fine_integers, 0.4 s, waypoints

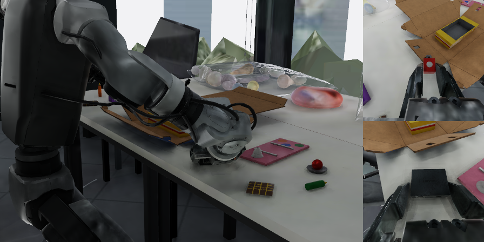R 216 -230 11, 34 75 -57, 91 -41 0, 64. L 226 187 75, 64 -52 -56, -64 -77 -2, 20. Camera -313 -909 326, 54 80 -27, 83 -56 0
21624,-22975,1103,-20242,-13094,-10590,6431,22599,18652,7501,23875,-8758,12723,1965

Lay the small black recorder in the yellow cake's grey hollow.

21704,-22903,1922,-20210,-13113,-10548,4500,22902,17676,7405,23504,-9335,12459,812
